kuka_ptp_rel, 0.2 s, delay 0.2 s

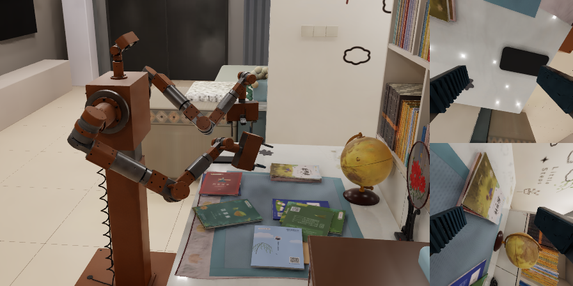R joints 145 -102 -136 -68 17 49 -73, 597 172 126, 71 59 -40, 31 25 92, 88. L joints -143 -114 65 -98 51 134 113, 472 409 152, 0 1 -100, -97 -25 -1, 88. Torso joints 65. Base. Head 0 52. Camera 585 -1723 877, -11 93 -34, 99 12 0

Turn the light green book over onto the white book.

L: GRIP(87.6)
